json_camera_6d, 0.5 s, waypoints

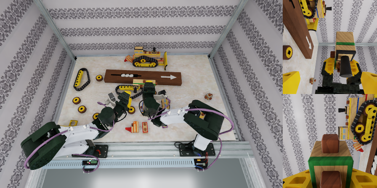R 42 -60 782, 3 -88 47, 0 47 88, 31. L -67 15 764, 53 -72 45, 3 -52 -85, 73. Camera 848, -1 -49 -87
{"right": {"position": [0.042, -0.060, 0.782], "rotation": [1.000, 0.027, -0.011, -0.004, 0.475, 0.880], "gripper": 0.031}, "left": {"position": [-0.067, 0.015, 0.764], "rotation": [-0.849, -0.466, 0.251, 0.031, -0.518, -0.855], "gripper": 0.073}}

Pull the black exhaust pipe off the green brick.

{"right": {"position": [0.039, -0.058, 0.786], "rotation": [1.000, 0.000, -0.022, 0.020, 0.480, 0.877], "gripper": 0.000}, "left": {"position": [-0.064, 0.006, 0.751], "rotation": [-0.842, -0.464, 0.274, -0.018, -0.484, -0.875], "gripper": 0.073}}
